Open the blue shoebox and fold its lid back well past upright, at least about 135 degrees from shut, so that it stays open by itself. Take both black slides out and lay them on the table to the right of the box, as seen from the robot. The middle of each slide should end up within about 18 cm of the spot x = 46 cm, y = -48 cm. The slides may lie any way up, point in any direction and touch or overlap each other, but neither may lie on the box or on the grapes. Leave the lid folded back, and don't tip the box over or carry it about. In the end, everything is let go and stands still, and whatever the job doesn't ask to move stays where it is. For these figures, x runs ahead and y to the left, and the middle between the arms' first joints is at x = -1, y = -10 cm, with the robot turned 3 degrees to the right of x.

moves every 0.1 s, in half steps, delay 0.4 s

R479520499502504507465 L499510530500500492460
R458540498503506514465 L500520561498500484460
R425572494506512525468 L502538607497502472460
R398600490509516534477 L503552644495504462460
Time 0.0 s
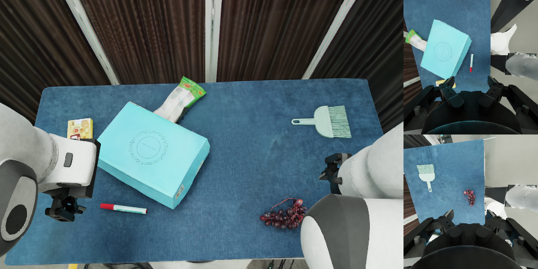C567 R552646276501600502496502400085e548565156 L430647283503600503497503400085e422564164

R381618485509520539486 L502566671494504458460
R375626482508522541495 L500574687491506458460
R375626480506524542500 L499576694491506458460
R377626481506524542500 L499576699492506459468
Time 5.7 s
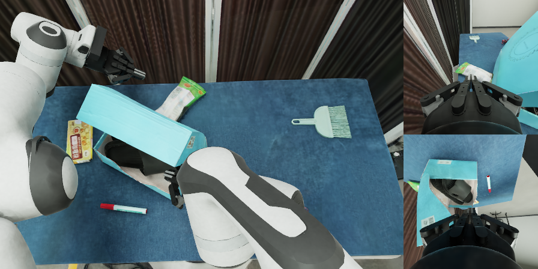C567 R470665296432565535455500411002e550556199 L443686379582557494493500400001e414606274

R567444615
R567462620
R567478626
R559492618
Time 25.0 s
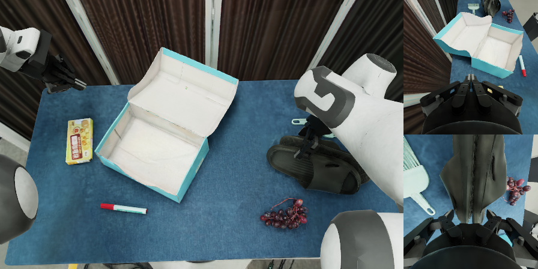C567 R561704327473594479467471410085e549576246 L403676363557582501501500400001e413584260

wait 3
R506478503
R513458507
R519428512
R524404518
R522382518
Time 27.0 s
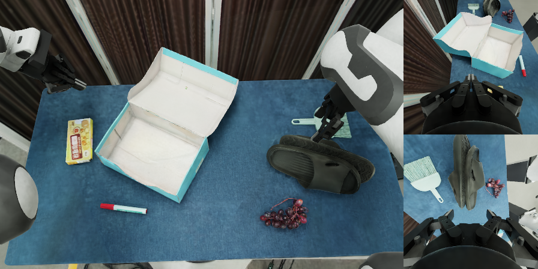C567 R564675328473594479466470411085e551568235 L403676363557582501501500400001e413584260

R500500506
hold
hold
hold
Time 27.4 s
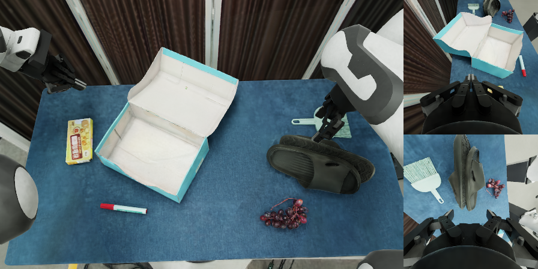C567 R565675328473594479466470411085e551568235 L403676363557582501501500400001e413584260

hold
hold
hold
hold
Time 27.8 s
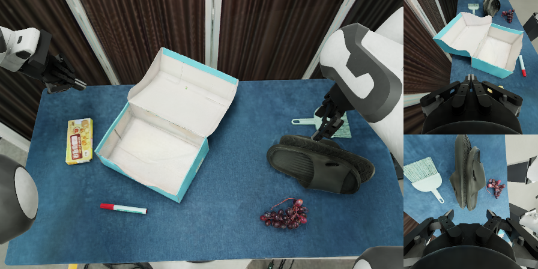C567 R564675329474594479466470411085e551569236 L403676363557582501501500400001e413584260

hold
hold
hold
hold
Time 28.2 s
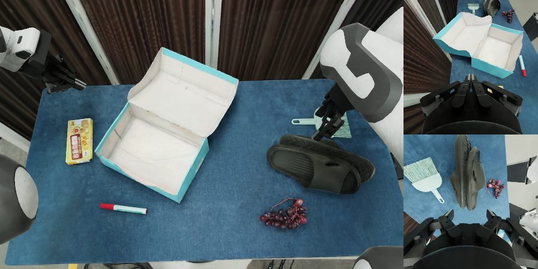C567 R565675329474594479466470411085e551569236 L403676363557582501501500400001e413584260

hold
hold
hold
hold
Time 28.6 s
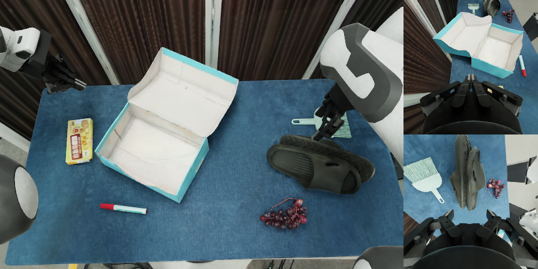C567 R565675329474594479466470411085e551569236 L403676363557582501501500400001e413584260

done
